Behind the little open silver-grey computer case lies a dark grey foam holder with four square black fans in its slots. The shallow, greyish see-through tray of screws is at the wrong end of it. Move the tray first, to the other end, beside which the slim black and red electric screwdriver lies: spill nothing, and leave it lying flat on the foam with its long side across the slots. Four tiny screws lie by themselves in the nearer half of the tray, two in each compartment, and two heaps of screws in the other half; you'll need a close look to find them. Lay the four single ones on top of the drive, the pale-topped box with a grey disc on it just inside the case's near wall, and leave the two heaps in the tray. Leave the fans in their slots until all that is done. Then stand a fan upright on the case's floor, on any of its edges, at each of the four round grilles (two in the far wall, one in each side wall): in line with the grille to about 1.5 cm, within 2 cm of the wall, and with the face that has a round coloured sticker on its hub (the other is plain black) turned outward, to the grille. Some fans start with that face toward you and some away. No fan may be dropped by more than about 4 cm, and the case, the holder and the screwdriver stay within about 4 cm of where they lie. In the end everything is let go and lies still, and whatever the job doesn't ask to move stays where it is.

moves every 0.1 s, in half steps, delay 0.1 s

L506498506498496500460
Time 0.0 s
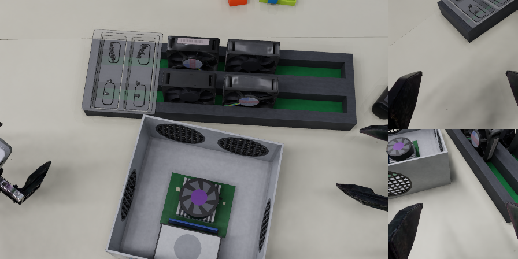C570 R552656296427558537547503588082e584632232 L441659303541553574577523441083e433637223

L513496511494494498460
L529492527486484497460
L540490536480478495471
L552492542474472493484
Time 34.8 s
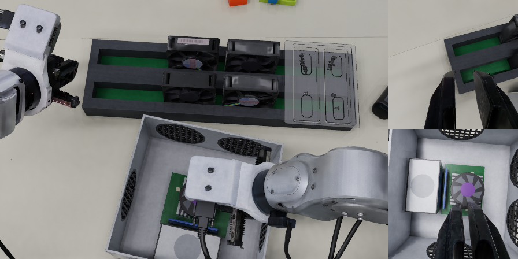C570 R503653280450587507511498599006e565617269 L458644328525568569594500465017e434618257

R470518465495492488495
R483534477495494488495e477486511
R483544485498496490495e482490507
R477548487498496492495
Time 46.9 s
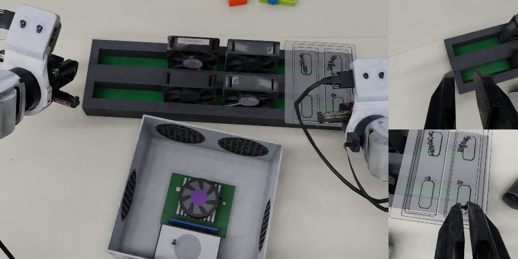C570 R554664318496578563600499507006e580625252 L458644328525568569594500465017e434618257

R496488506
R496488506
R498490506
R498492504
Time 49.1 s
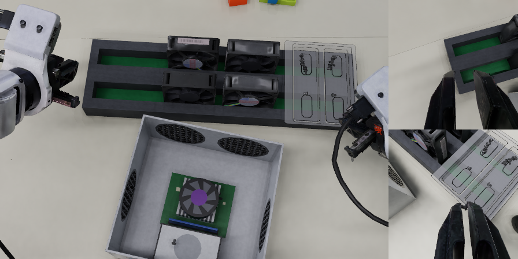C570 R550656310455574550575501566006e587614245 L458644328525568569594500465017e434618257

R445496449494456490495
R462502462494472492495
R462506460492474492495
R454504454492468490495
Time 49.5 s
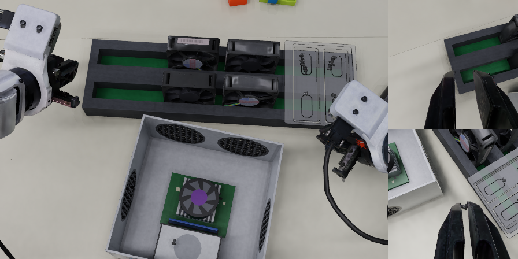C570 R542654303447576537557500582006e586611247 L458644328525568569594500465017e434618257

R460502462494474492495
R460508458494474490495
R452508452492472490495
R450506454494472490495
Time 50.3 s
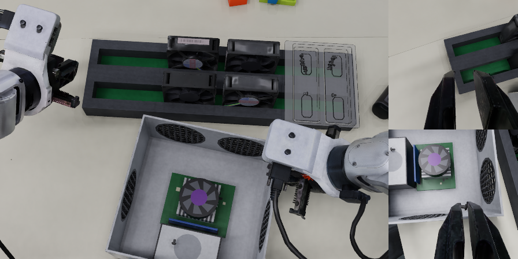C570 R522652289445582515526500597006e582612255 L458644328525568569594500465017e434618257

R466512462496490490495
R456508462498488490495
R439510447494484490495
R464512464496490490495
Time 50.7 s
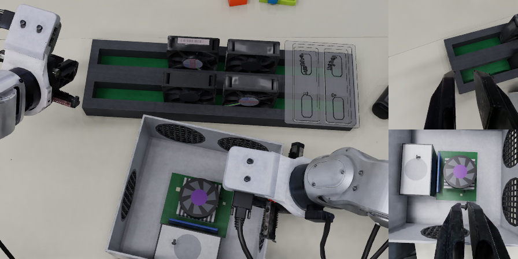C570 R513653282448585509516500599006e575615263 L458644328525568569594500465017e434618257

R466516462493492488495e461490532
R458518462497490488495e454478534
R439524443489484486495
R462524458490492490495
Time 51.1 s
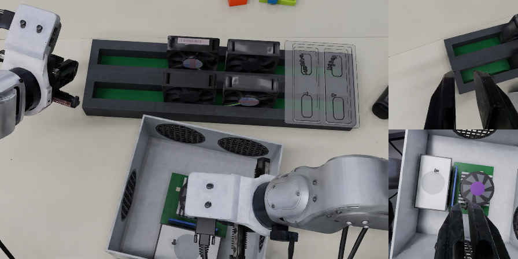C570 R504654276452587506508497600006e566615269 L458644328525568569594500465017e434618257

R477536471492494490495
R485548481496496490495e476502509
R479550481496494490495e470502509
R485546489498496490495
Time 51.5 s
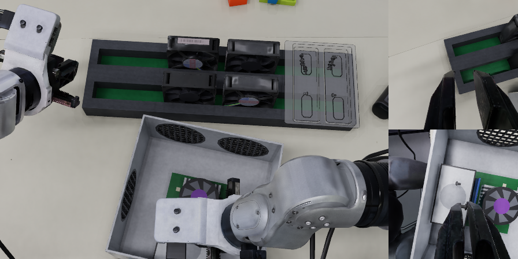C570 R498659271455590500502501600006e559615273 L458644328525568569594500465017e434618257

R487536489498496494495
R494530494
R498528496
R498526496498500496495
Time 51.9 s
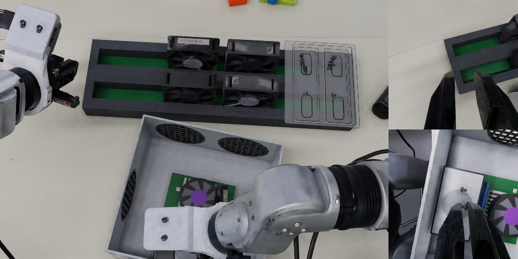C570 R496664269458591499500501600006e556616273 L458644328525568569594500465017e434618257

R498524496e492502502
R498524494
R500524496
R500522498
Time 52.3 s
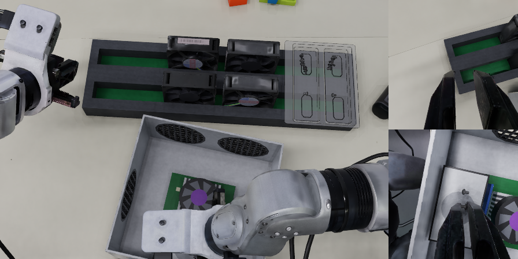C570 R496667269459591499500501600006e555617273 L458644328525568569594500465017e434618257

R500516494
R500510494
R500508494
R500508494
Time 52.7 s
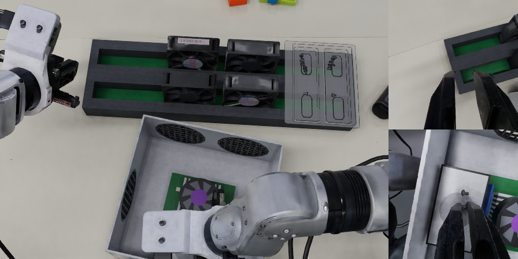C570 R496668269459591500500500600006e555618273 L458644328525568569594500465017e434618257

R500508494
R502508494
R502506496
hold
hold
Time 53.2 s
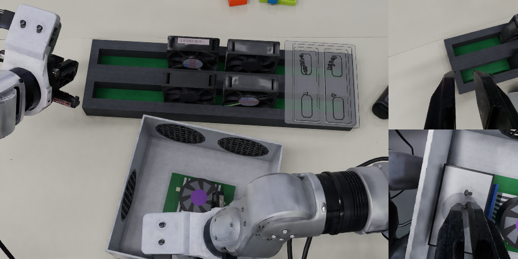C570 R496669269459591499500502600006e555619273 L458644328525568569594500465017e434618257

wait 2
R500500500500498498514
R500500500500498498511
R500500502500500498507
R502500504
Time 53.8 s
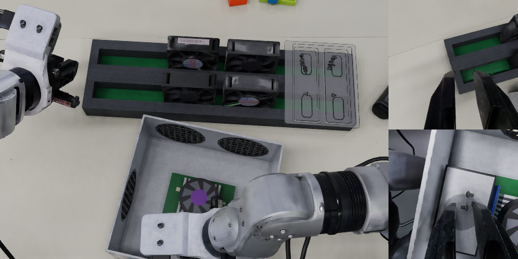C570 R495669268459591498499502600016e555619273 L458644328525568569594500465017e434618257

hold
hold
R504492500
R506482500
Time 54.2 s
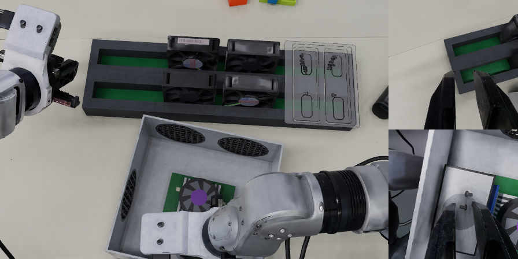C570 R496669269460592498500502600016e555618273 L458644328525568569594500465017e434618257

R512448505
R517418511
R531424527498504508500
R542446532497510512500
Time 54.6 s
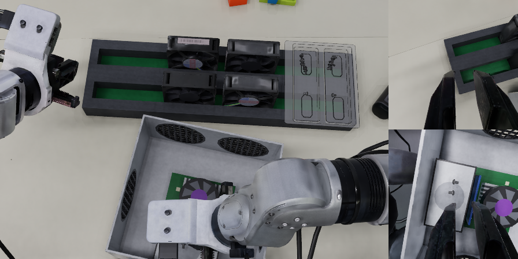C570 R499661272461592500501500600016e558612273 L458644328525568569594500465017e434618257

R544460544501512514500
R543472552505514514500e562482467
R545482556505516516500e560488461
R545488558503518518500
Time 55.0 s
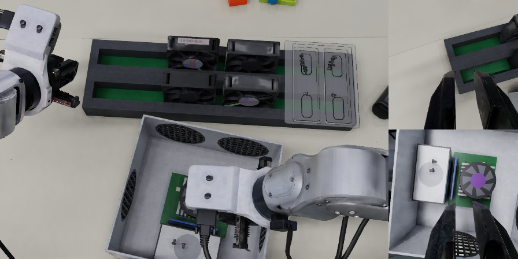C570 R509655280456590504511501599016e568608269 L458644328525568569594500465017e434618257

R526494537503510512500
R526492541505512512500
R538492550505518514500
R551492564505524516500
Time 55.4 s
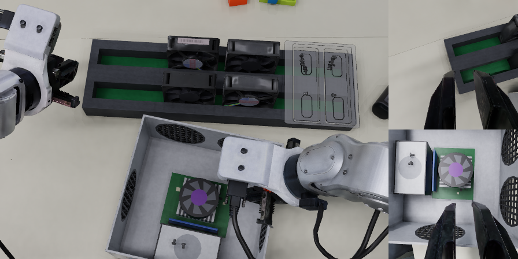C570 R516654287450586508520502598016e576607263 L458644328525568569594500465017e434618257

R549492566507526516500
R549494568509530516500
R539494554509526512500
R537494554509528512500
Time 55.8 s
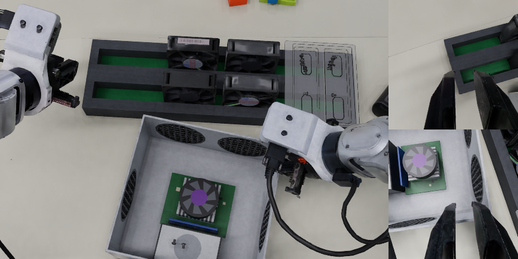C570 R525655297447582519536502593016e581608257 L458644328525568569594500465017e434618257

R543496560509536512500
R551498566509542512500
R549496566511544514500
R545496562511544512500
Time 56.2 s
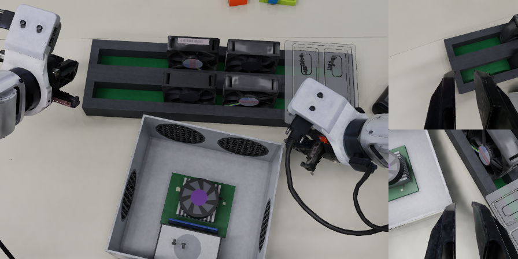C570 R533656306448579533555502583016e582610255 L458644328525568569594500465017e434618257

R543498558509544512500
R532498550506544508500
R522502543506546508500
R514504533504546504500
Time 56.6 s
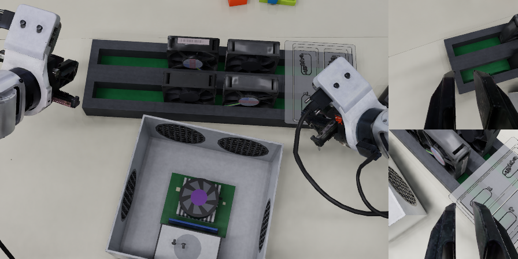C570 R540658315457576549575501566016e582613254 L458644328525568569594500465017e434618257

R509506526502546504500
R507506524500546502500
R507506522500546502500e483538511
R507506522500546502500e479542513
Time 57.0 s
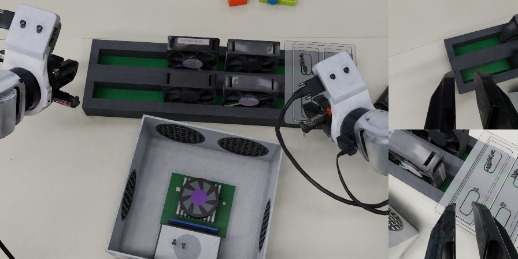C570 R541661319472575559590500543016e580617256 L458644328525568569594500465017e434618257

R509504522500546502500
R511496519502532502500
R509500516502528502500
R509502516502530502500
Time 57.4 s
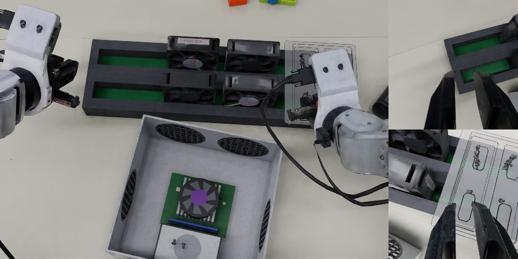C570 R542663321486576563598500522016e576623258 L458644328525568569594500465017e434618257

R503502514500530504500
R507502516502530502500e474532507
R507502516502532502500e470536505
R509502516502532502500
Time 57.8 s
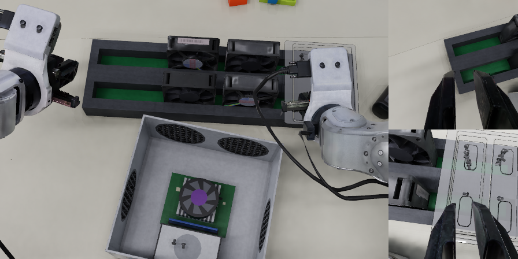C570 R541665323496577564600501505016e573627260 L458644328525568569594500465017e434618257

R515494515504522500500
R508494510504510500500
R506494506
R502494504
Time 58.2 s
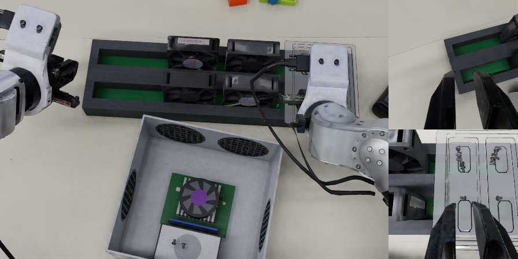C570 R542666325503577564600500495016e570630261 L458644328525568569594500465017e434618257

R500494504
R500494504
R500494502
R500496502
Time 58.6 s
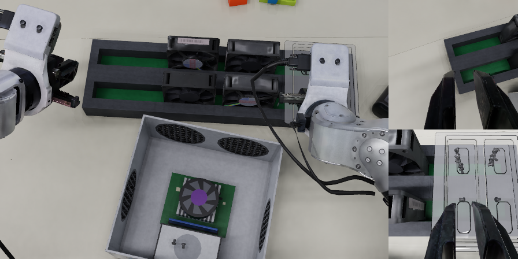C570 R542665325504576565600500494016e570630261 L458644328525568569594500465017e434618257

hold
hold
hold
R502510504
R500518508
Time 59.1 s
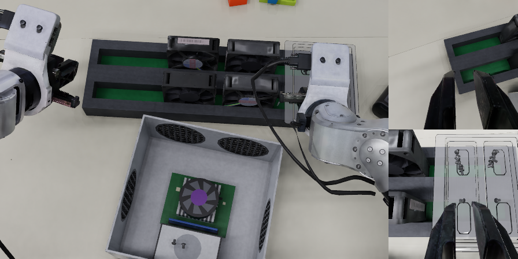C570 R542665325504576565600500494016e569630260 L458644328525568569594500465017e434618257

R502524510
R500524506498500500500
R500522506
R498520504
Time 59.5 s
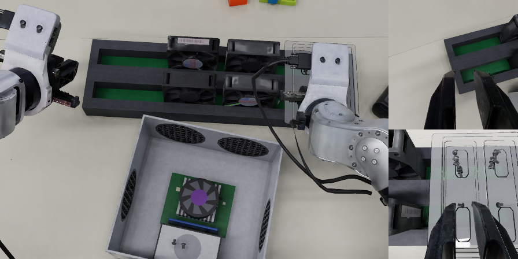C570 R543668327504575566600501493016e569631261 L458644328525568569594500465017e434618257

R498522502
R498522500e488514499
R498518500e490512498
R500508500
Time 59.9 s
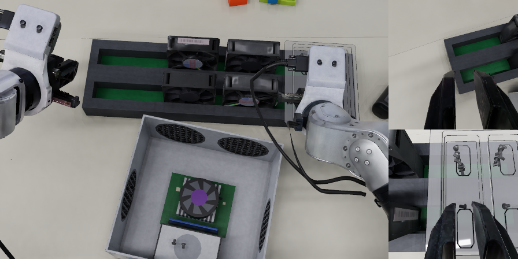C570 R543671327504576565600501493016e568632261 L458644328525568569594500465017e434618257

hold
hold
hold
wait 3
R498502498498500498484
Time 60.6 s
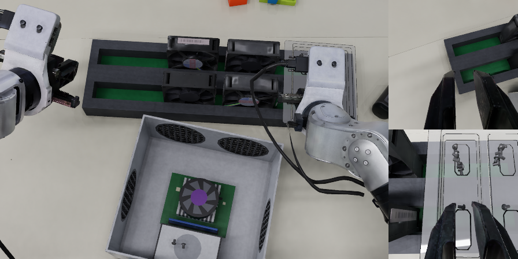C570 R543671328504576565600501493016e567633260 L458644328525568569594500465017e434618257

R498502498498500498484
R500502498498500498495
R500502498500500500495
R500502498500500500495
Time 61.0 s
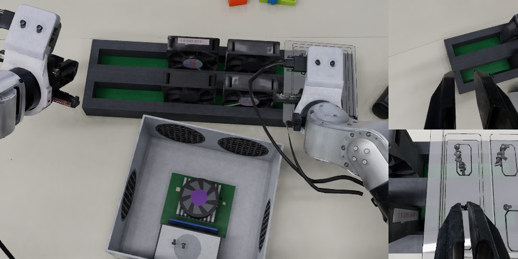C570 R542671328504576565600501493006e567633261 L458644328525568569594500465017e434618257

R500498500
R500494500
R500476498500498500495
R500460496500494500495
R494444494502480502495
R490438490502470504495
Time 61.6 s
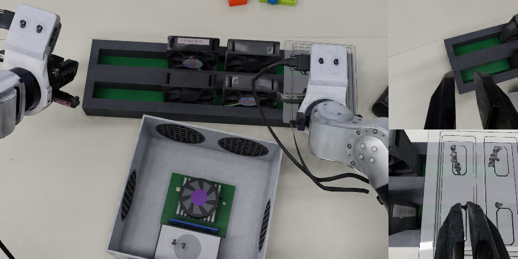C570 R544668327504577564600499496006e568631261 L458644328525568569594500465017e434618257

R488458491502476504495
R486478495500488504495
R490490500
R496490504
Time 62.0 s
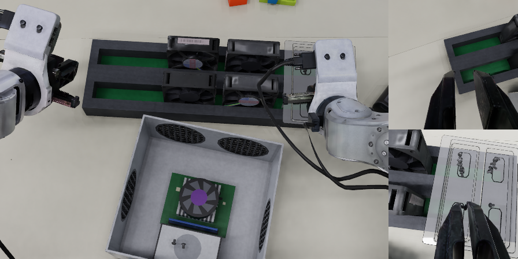C570 R543663325497577564600499507006e571628261 L458644328525568569594500465017e434618257

R496490506
R496490506
R498494504
R498496502
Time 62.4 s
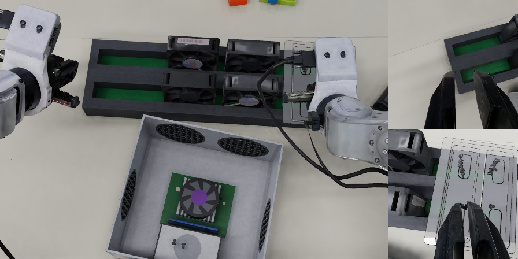C570 R543662325496577564600499507006e571627261 L458644328525568569594500465017e434618257

hold
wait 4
R498498498502494502495
R498496494502490502495
R499494488502478500495
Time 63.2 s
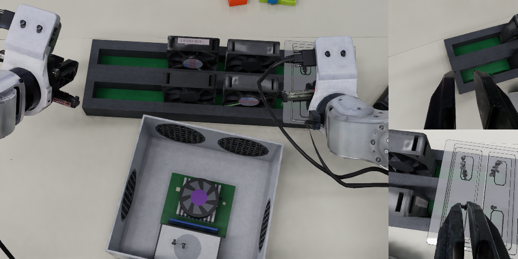C570 R542661325494576565600501509006e572627260 L458644328525568569594500465017e434618257

R501496480500468498495
R501496474500458496495
R497498472500454498495
R497500470500454496495
